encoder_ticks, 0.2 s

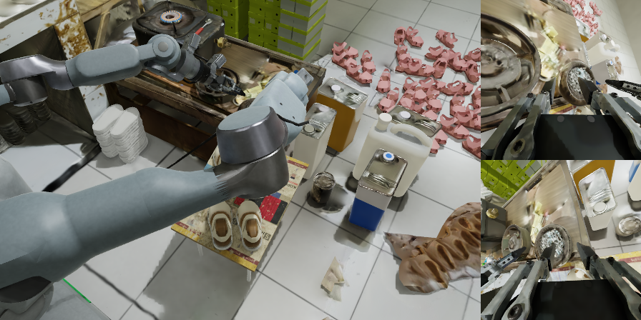R joints 34 57 -95 59 152 -29 9, 748 -191 132, 49 35 -80, -8 -90 -44, 44. L joints -1 -75 32 -57 -106 35 -31, 759 -48 130, 57 -45 -69, -11 -87 48, 43. Camera 5 -572 927, 52 35 -78, 56 -83 0
2437,2698,963,2715,3773,1717,2155,44,2039,1192,2408,1399,837,2442,1699,43

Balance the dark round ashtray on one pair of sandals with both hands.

2428,2704,963,2707,3771,1719,2150,42,2040,1188,2412,1407,843,2439,1707,43
